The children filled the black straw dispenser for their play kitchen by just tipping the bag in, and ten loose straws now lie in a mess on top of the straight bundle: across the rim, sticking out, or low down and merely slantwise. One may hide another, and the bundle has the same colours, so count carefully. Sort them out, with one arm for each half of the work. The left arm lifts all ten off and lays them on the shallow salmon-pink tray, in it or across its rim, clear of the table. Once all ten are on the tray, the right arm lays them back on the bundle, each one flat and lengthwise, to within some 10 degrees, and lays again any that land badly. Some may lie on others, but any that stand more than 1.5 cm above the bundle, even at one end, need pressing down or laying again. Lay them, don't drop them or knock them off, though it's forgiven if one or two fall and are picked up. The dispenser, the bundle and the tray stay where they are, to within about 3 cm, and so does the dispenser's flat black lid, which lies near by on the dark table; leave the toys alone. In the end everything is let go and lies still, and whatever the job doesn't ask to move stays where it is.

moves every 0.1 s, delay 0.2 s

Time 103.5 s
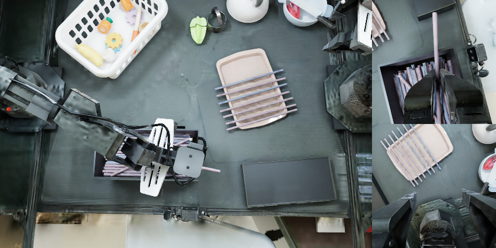C578 R567639328466594510529500596062 L494668264550586489479500402004

L502471499
L502475499
L502481499
L501487500
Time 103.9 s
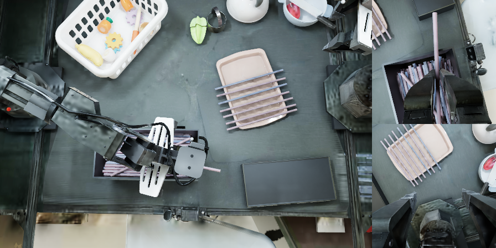C578 R567639328466594510529500596062 L494664264549587490479501402004

L501487500
L502487500
L502487500
L501491500
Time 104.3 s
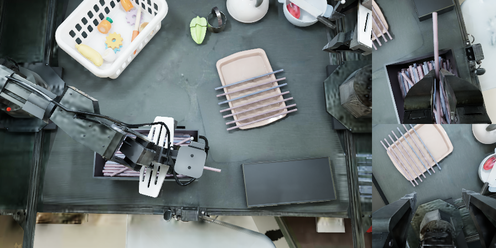C578 R567639328466594510529500596062 L494663264549587490479501402004

L501494500
L501497500
hold
hold
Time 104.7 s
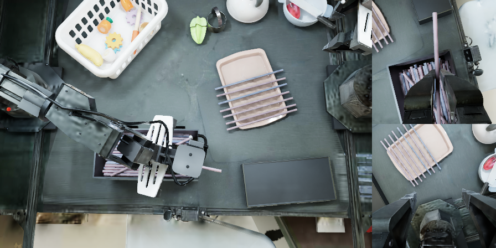C578 R567639328466594510529500596062 L494661264550586489478500402004

hold
L505491512499496502497
L511481523498493503497
L516484534498492503497
L518493538498493502497
L518500538499494503497
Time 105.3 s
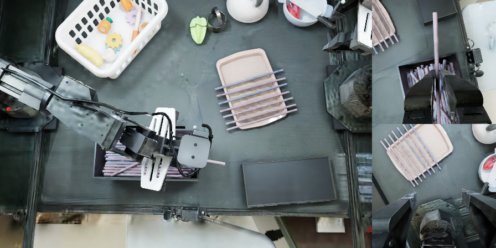C578 R567639328466594510529500596062 L497656270549586490484498401004

L513503526499496503497
L514508526499496503497
L515513527499496504497
L519515535499495504497
